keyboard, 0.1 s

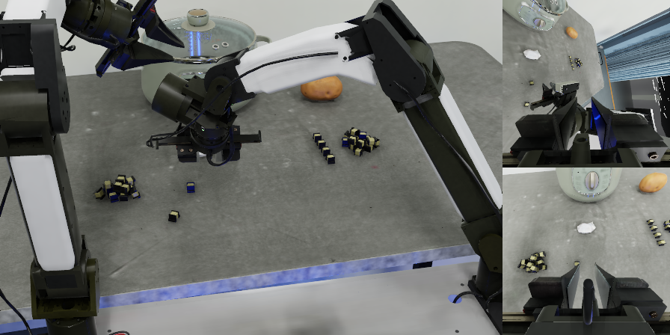R -75 669 1091, -9 78 62, 99 3 11, 26. L -117 454 1046, 76 53 37, 60 -80 -9, 26. Camera 748, 0 53 85, 100 0 0

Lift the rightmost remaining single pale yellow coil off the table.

R> a6 f4 s1 k1 L> a1 r3 k2 q2
